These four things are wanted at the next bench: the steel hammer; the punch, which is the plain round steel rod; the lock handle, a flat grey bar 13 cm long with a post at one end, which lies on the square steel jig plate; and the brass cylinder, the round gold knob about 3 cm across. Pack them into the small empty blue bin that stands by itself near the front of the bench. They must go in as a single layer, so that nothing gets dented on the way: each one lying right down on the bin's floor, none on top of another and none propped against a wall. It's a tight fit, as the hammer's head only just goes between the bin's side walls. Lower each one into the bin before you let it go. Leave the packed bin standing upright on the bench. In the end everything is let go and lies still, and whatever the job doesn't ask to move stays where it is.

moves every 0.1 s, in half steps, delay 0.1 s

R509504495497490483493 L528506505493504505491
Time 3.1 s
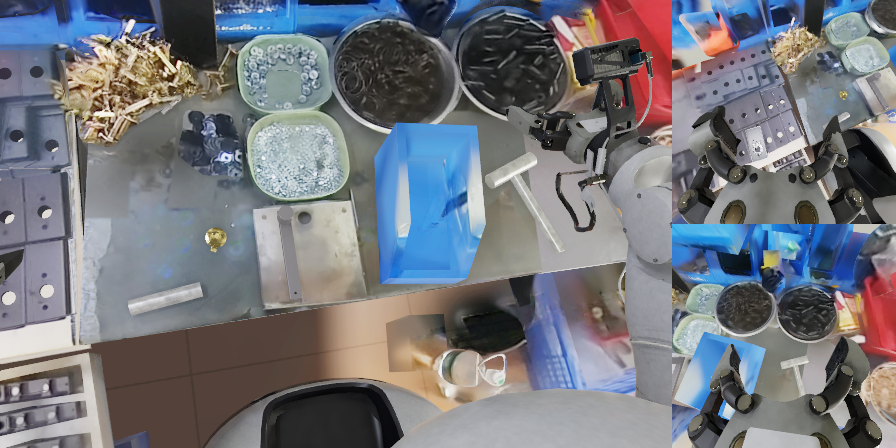C573 R597667339477557579596499528121e626664219 L430664287519559579597500477121e465649179

R518508489496478467494 L555514509486508512491
R531506485495462448486 L594520518479514517478e478482484
R538510480491452436489 L618524520474516520483e461476489
R544508481489446433484 L631528518472522522474
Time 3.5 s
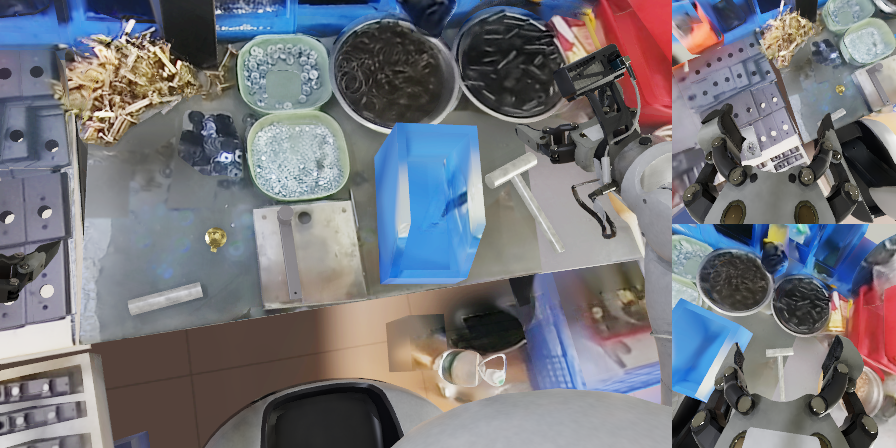C573 R601670335479567571584476548109e636661223 L443667290516570570596506472102e462648179

R542510481489442435489 L630528520470524521482
R543512483488440439484e613426552 L628528524470524519474e431480571
R541514483485438443489e614410556 L627530526471526517483e429476593
R549514484485434443485 L616550520466530521477
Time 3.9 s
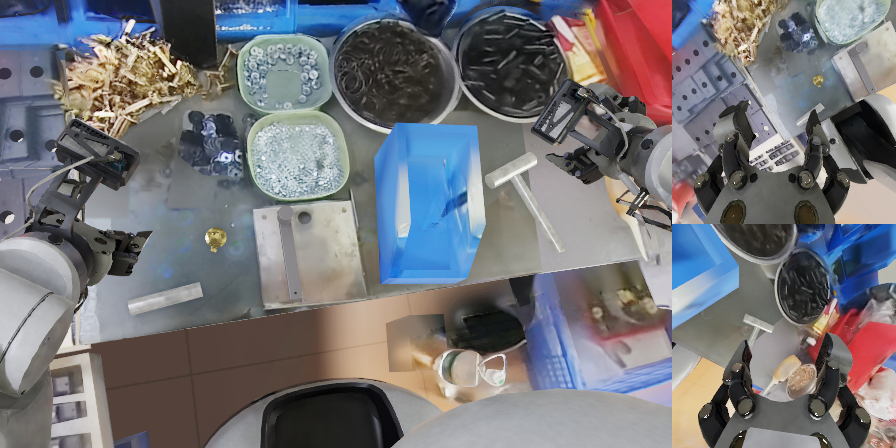C573 R608673330484582556539454580090e655650233 L468674294514585550590511457071e453645189

R547514484483432446490 L610560521466530519485
R543516485482432452487e570390555 L588580519465530516484e453454634
R540516489481432456491e587316574 L559600512462532518490e476456630
R557518487479430456488 L527594507469524515494
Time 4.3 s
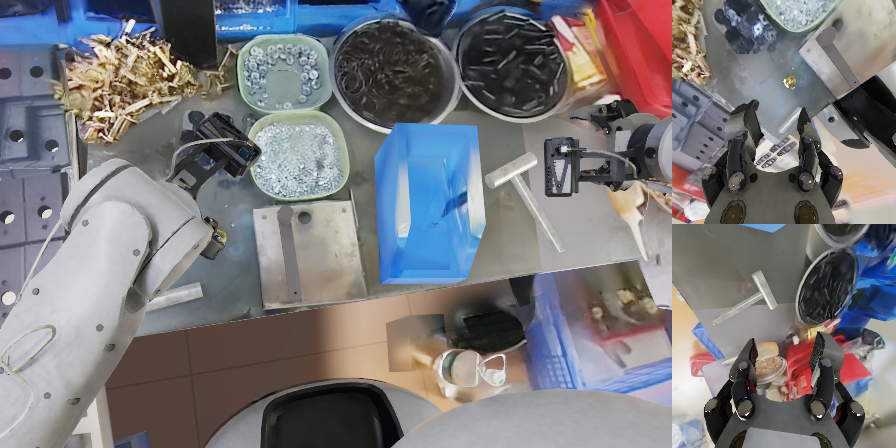C573 R613677326489592538479461590073e670631244 L489689296510597523577507437047e445640213

R550510494487452467492e539316559 L509548506486512508500
R573516486480440462495e515278565 L504544503489508504500
R575514486483454469500e506314548 L502530502491506503500e491478531
R590522481474434463493e484296558 L502528500492504501500e485470530
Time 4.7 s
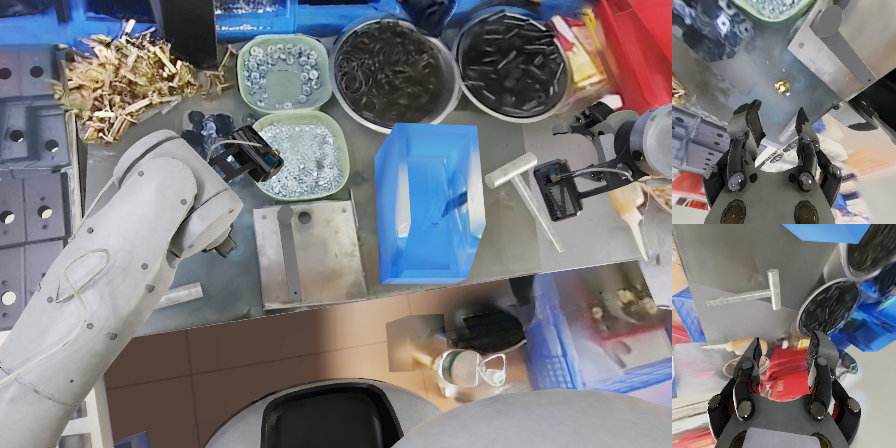C573 R610679325491595530451469581064e675609256 L492701297507599510570502429044e446639224

R609528480467414456494e460292566 L491524505493506503500
R621532478459394453491e436292576 L496518499495504503500
R646532476454378446494e409296584 L502506500
R664534477451370443493e386314586 Le481472517
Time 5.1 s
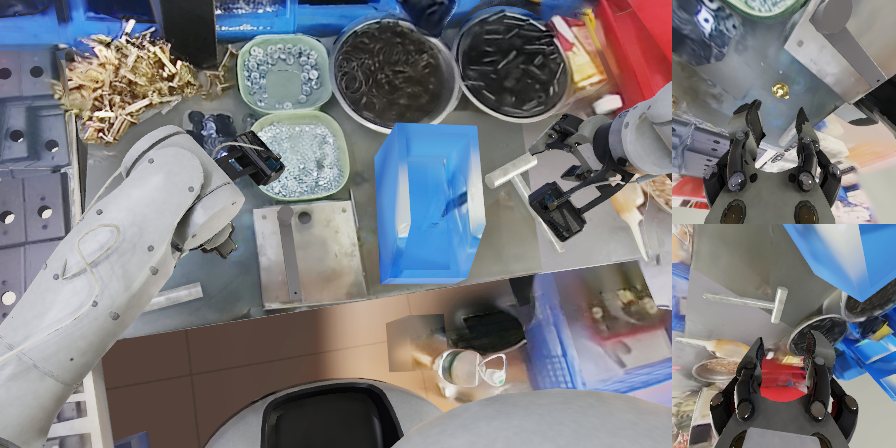C573 R605685324487597520424477561055e670593266 L491705297506600506568500427044e445635228

R671534474447362442500e369348587 Le477464518
R666534476444358448500e361392588 L492498501
R650532479443360454500e362442584
R618526488451384465500e385486568
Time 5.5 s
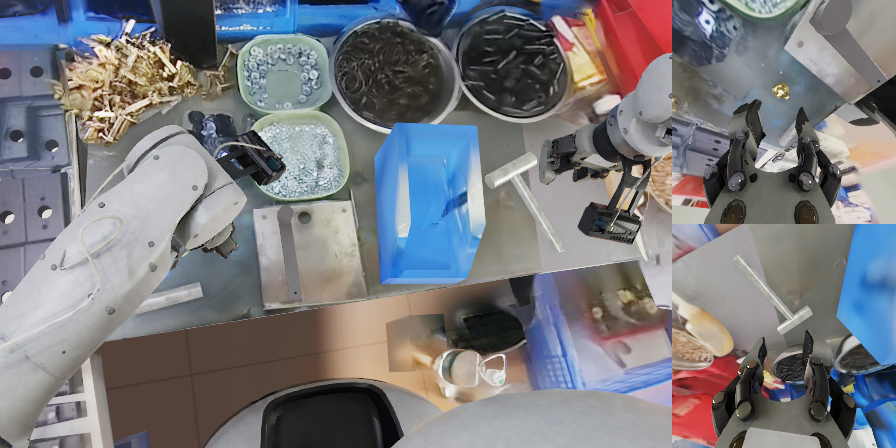C573 R615693320496600494400496501050e656577278 L491705297506600506568501427044e443632230

R565524501465422480500e419518549 Le483468515
R516522503481460495500 Le481464519
R502518500488478500500 L491498503
R502508500494488499500
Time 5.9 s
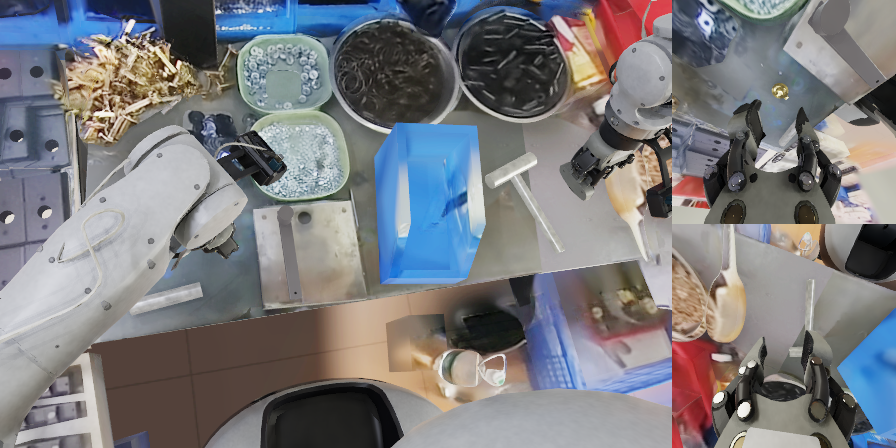C573 R627697320514596475412501452050e641578287 L491705297506600506568501427044e441629232

R500504500
hold
hold
hold
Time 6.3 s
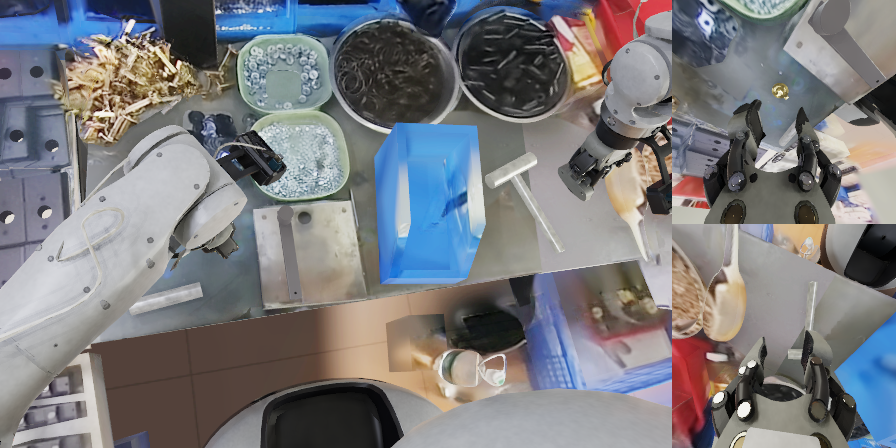C573 R627698320516595474414500449050e640579288 L491705297506600506568501427044e441628232

hold
hold
hold
L500506500
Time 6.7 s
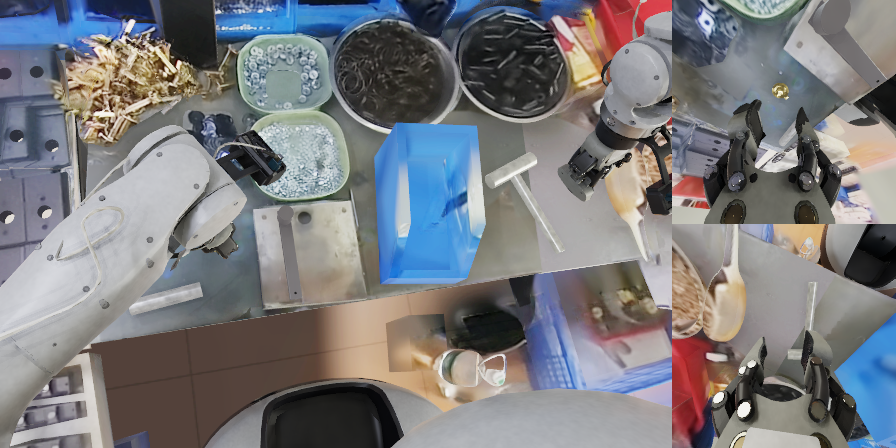C573 R627698320516595474414500449050e639579288 L491705297506600506568501427044e441628232

L500510500
L500514500
L500514498e496488510
L501514496e494486511
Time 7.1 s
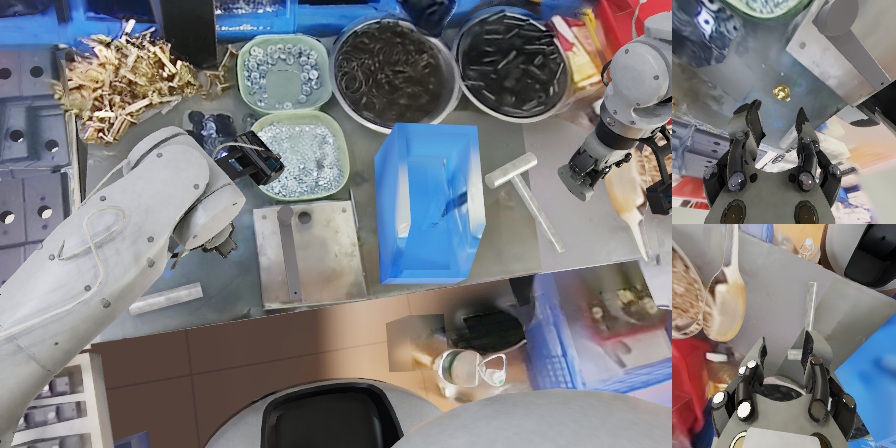C573 R627698320516595474414500449050e639579288 L491707297506600507568500427044e441628232

L496512501
L498514502
L500514500
L502514498
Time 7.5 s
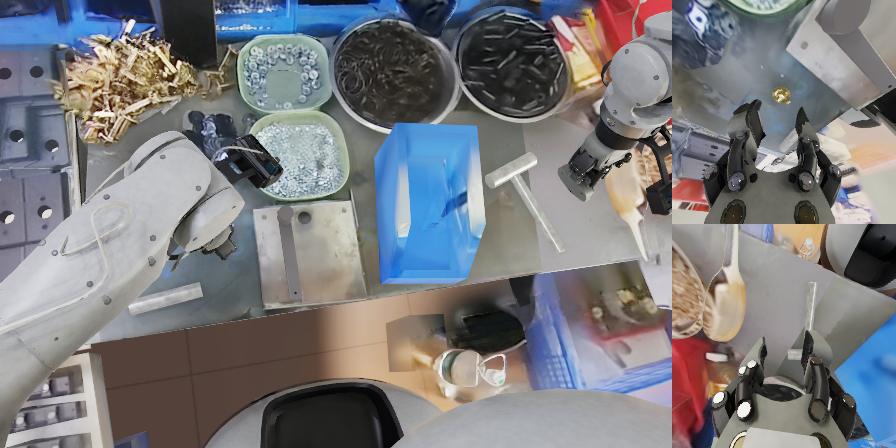C573 R627698320516595474414500449050e639579288 L491709298506600507569501427044e440626234

L503514496e499492508
L500514498e499490508
L496512499
L498512500
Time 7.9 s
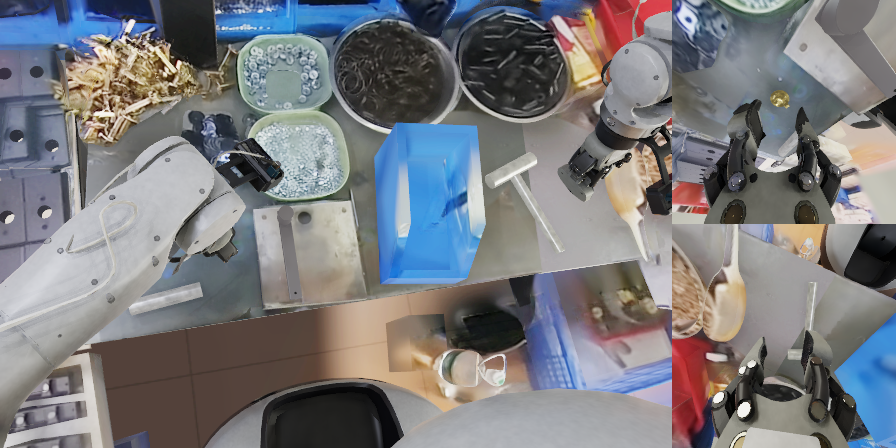C573 R627698320516595474414500449050e639579288 L491712297506600506568500427044e441626235

L500514500
L502514498
L500514498
L502514498
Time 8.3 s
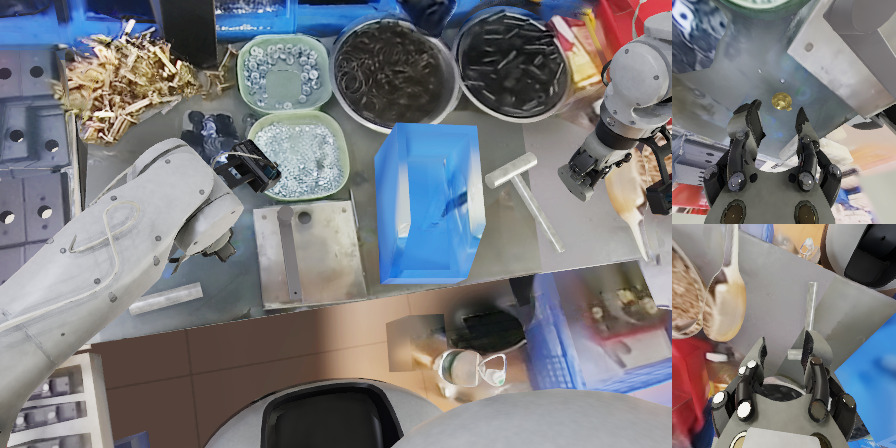C573 R627698320516595474414500449050e639579288 L491714298506600507568501427044e441626235

L501516496
L503512496
L503508496e499494506
L502506498e499492508
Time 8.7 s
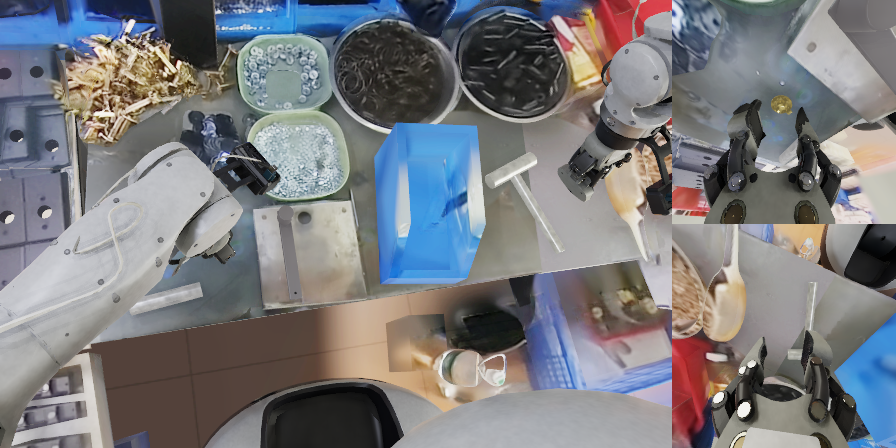C573 R627698320516595474414500449050e639579288 L491717297506600506568501427044e442627235

L500504500
L498504502
L500504500
L500506500
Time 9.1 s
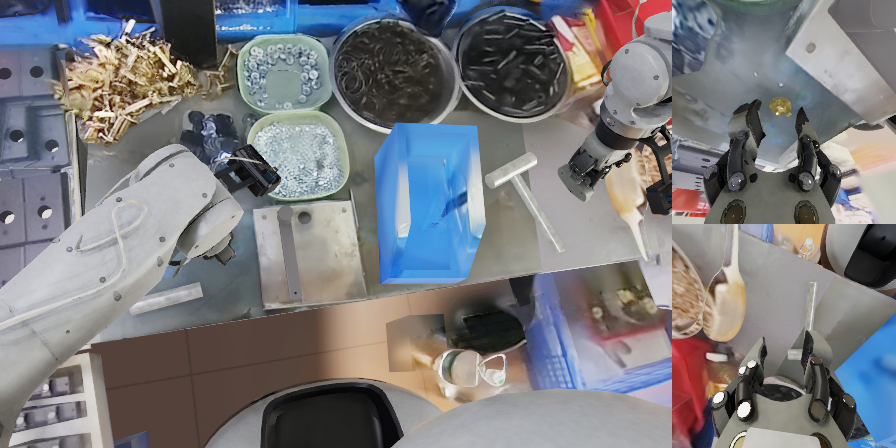C573 R627698320516595474414500449050e639579288 L491718297506600506568501427044e442626236

L502506500
L502506498
L502506498
L502504498500500500460
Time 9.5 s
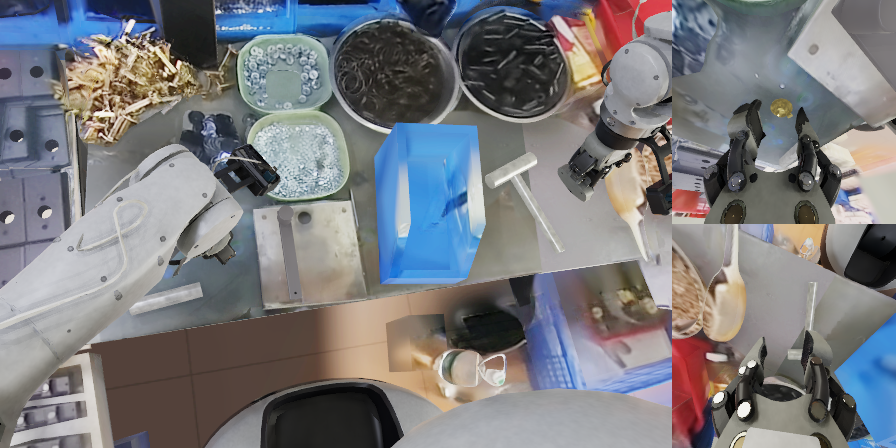C573 R627698320516595474414500449050e639579288 L491718298506600507568501427044e442626236

L500500500500500500460
L500500500500500500470
L500500500500500500474
L500500500500500500474
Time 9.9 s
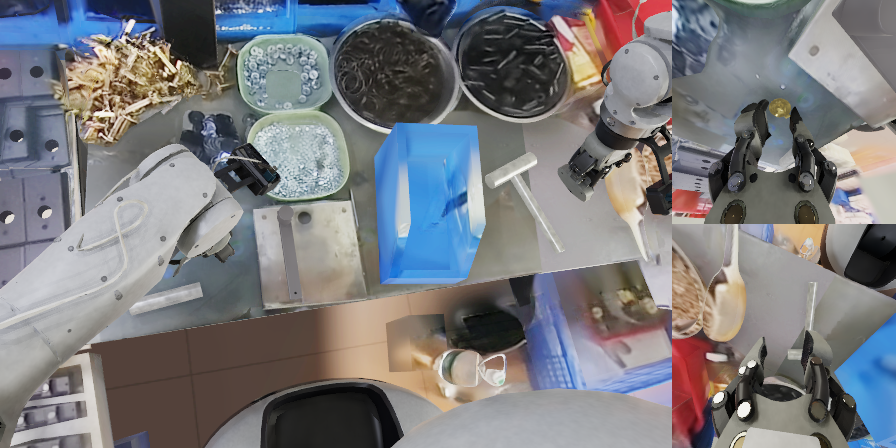C573 R627698320516595474414500449050e639579288 L491718298506600507569501427027e442626236

L500488500500500500474
L500474500
L502444502502504498490
L503422505502508498490
L509396508502516498490
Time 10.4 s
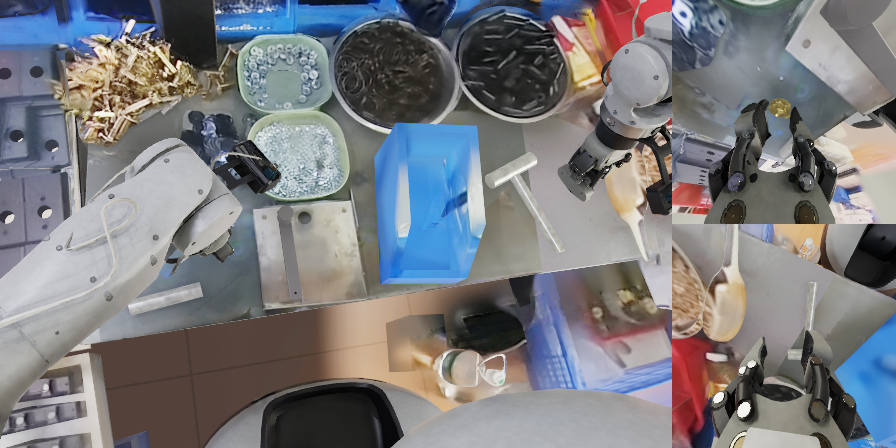C573 R627698320516595474414500449050e639579288 L490711297506600506567500426027e440624236

L515382509504522499490
L536384514507526497490
L556394518507530497490
L586418521507530497490
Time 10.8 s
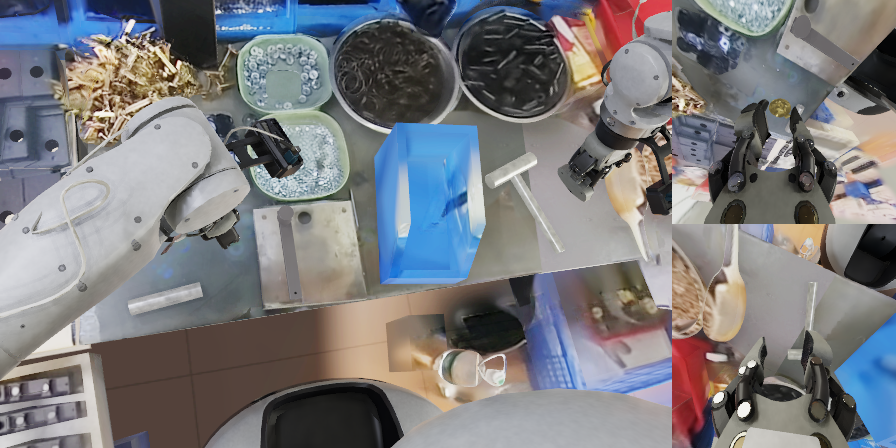C573 R627698320516595474414500449050e639579288 L495689298508599506554501416027e437617238

L605438524507530497490e539476570
L618466522505528497490e554480578
L615484526506526499490
L620498522504524499490
